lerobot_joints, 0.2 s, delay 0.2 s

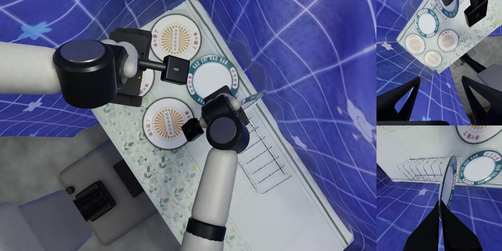R joints -78 10 -66 -62 -37 -40 -82, 544 -20 264, 24 -28 -93, 13 96 -26, 3. L joints -113 39 -85 -87 66 82 -47, 401 164 421, 1 1 -100, -67 -74 -1, 89. Camera 418 -5 996, 3 4 -100, 83 -56 0
{"right_j1.pos": -77.6, "right_j2.pos": 10.5, "right_j3.pos": -66.2, "right_j4.pos": -61.8, "right_j5.pos": -36.7, "right_j6.pos": -40.0, "right_j7.pos": -81.7, "right_grip.pos": 4, "left_j1.pos": -113.3, "left_j2.pos": 39.0, "left_j3.pos": -85.0, "left_j4.pos": -86.9, "left_j5.pos": 66.3, "left_j6.pos": 82.3, "left_j7.pos": -47.5, "left_grip.pos": 99}

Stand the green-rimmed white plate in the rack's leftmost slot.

{"right_j1.pos": -76.6, "right_j2.pos": 9.1, "right_j3.pos": -69.6, "right_j4.pos": -63.7, "right_j5.pos": -40.4, "right_j6.pos": -34.5, "right_j7.pos": -81.0, "right_grip.pos": 0, "left_j1.pos": -113.5, "left_j2.pos": 38.7, "left_j3.pos": -84.9, "left_j4.pos": -86.8, "left_j5.pos": 66.4, "left_j6.pos": 82.6, "left_j7.pos": -47.6, "left_grip.pos": 99}
